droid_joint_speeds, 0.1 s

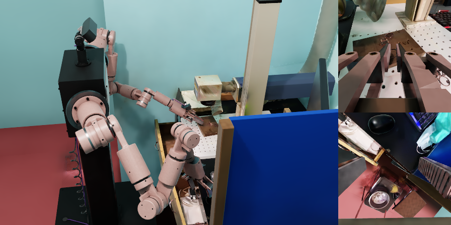R joints -73 53 121 -129 55 136 -16, 386 -447 154, 30 -2 -96, 62 -76 21, 81. L joints -84 -105 132 -101 50 54 -48, 516 169 50, 83 -23 -52, -27 -96 0, 10. Camera 108 -1491 1272, 12 82 -56, 99 -14 0

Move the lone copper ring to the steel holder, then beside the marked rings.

[0.00, 0.00, 0.00, 0.00, 0.00, 0.00, 0.00, 0.00, 0.00, -0.04, -0.30, 0.47, 0.53, -0.60, -0.51, 0.95]
